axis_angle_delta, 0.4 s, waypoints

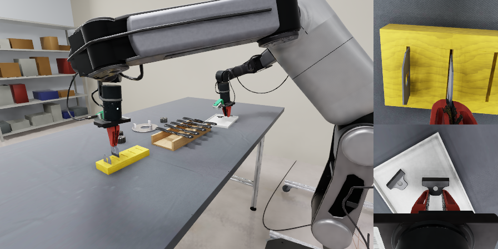R 308 -392 42, -8 -17 -98, -91 41 0, 22. L 454 329 83, 2 6 -100, -11 -99 -6, 1. Camera -85 760 353, 48 -82 -30, -86 -51 0

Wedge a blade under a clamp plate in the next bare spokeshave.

right position: 0.6 3.0 3.2; rotation: 0.87 -0.44 0.22 5.1; gripper: 0.6
left position: -0.4 -1.7 2.8; rotation: -0.96 0.17 -0.20 3.1; gripper: 0.0
